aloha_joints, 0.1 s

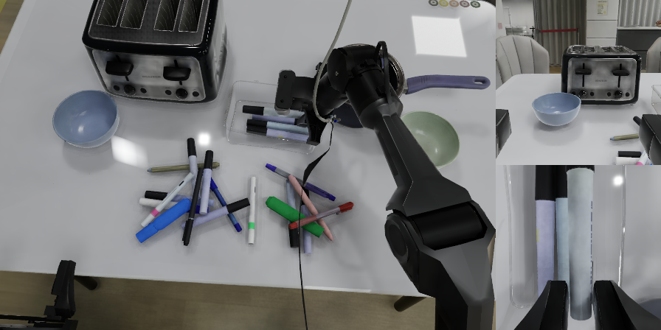R joints 16 136 -127 7 66 -67, 516 -117 67, 22 20 -95, 97 -12 20, 15. L joints -2 2 0 2 4 -3, 181 284 193, 100 -3 4, -2 -100 -5, 88. Camera 111 -14 692, 42 1 -91, 3 -100 0
[-0.037, 0.027, 0.000, 0.027, 0.073, -0.058, 1.00, 0.284, 2.365, -2.223, 0.127, 1.145, -1.165, 0.17]

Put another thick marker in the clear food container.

[-0.037, 0.027, 0.000, 0.027, 0.073, -0.058, 1.00, 0.282, 2.389, -2.248, 0.134, 1.141, -1.160, 0.00]
